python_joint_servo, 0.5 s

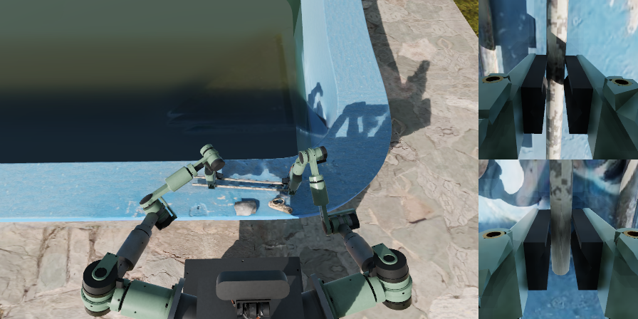R joints 142 -90 -84 -72 6 121 -71, 513 -253 30, 0 0 -100, 100 -10 0, 13. L joints 24 94 -45 -55 -48 99 39, 551 137 37, 0 -1 -100, -100 10 0, 11. Camera -86 40 1388, 50 -3 -87, -3 -100 1
right.servo_j([2.474, -1.567, -1.458, -1.248, 0.113, 2.105, -1.242])
right.gripper.move(0.013)
left.servo_j([0.419, 1.642, -0.788, -0.967, -0.834, 1.731, 0.676])
left.gripper.move(0.011)

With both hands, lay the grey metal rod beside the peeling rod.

right.servo_j([2.469, -1.569, -1.459, -1.246, 0.111, 2.101, -1.241])
right.gripper.move(0.000)
left.servo_j([0.423, 1.646, -0.785, -0.962, -0.831, 1.729, 0.676])
left.gripper.move(0.000)
